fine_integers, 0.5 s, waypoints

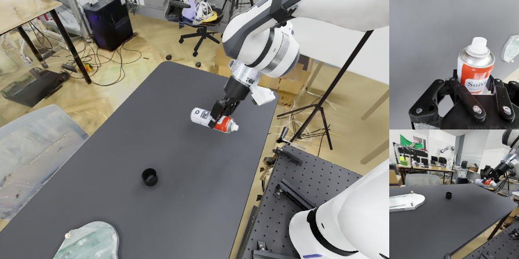R 404 -137 183, 20 49 -85, 15 84 52, 53. Camera 247 281 722, 30 -53 -79, -87 -50 0
40424,-13662,18308,3034,28634,7908,5343

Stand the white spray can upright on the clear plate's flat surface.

45226,2138,20687,12194,28458,13185,1322
